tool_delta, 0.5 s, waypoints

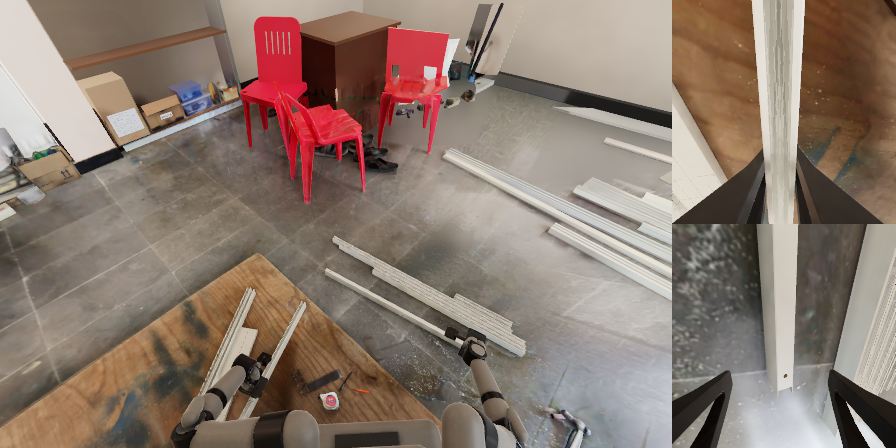R 525 1283 531, 21 93 32, 51 -38 77, 73. L -326 1242 355, 2 100 -3, 93 -3 -37, 18. Camera 1340, -2 71 70, 100 3 0

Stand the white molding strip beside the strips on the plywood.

R500500500499500500501 L466458523502501480482
